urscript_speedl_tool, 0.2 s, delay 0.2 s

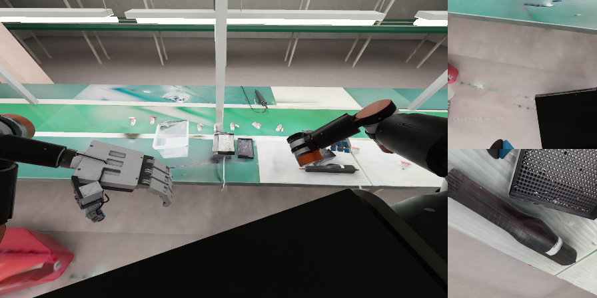R 520 652 511, 9 82 -57, -99 12 2, 139, tips -101 -33 150, -162 -198 129, -133 -217 126, -103 -234 125. L -284 427 161, -50 86 -9, 65 44 62, 135, tips -104 39 146, -151 196 132, -122 214 131, -90 226 131. Base. Head -17 49. Camera 696, 0 76 65, 100 0 0

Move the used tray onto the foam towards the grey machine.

speedl(in_tool([0.000, 0.000, 0.000, 0.00, 0.00, 0.00]), a=5) # right
rq_move(60) # right
set_thumb([-0.002, 0.005, 0.001]) # right
set_index([0.000, 0.000, 0.000]) # right
set_middle([0.000, 0.000, 0.000]) # right
set_ring([0.053, 0.084, 0.010]) # right
speedl(in_tool([0.000, 0.000, 0.000, 0.00, 0.00, 0.00]), a=5) # left
rq_move(16) # left
set_thumb([0.000, 0.000, 0.000]) # left
set_index([0.000, 0.000, 0.000]) # left
set_middle([0.000, 0.000, 0.000]) # left
set_ring([0.000, 0.000, 0.000]) # left
set_base([0.000, 0.000, 0.00])
set_head([0.00, 0.00])
